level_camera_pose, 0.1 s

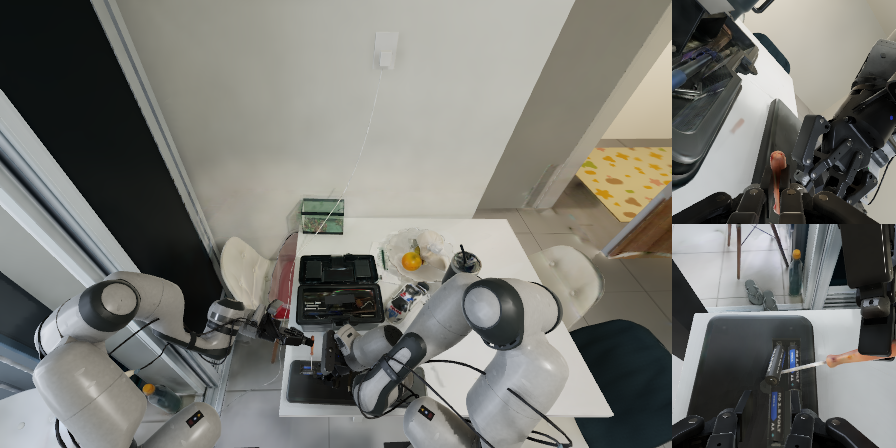R -29 1084 355, -57 82 2, 4 0 100, 36. L -72 1052 438, 96 16 -24, -3 -77 -64, 10. Camera 1146, 1 73 69, 100 -2 0
R493771339443582502504500600036 L482763360596516476497423436010

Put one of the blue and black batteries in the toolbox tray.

R492771339443582504507500600036 L482763360596516476497423436000
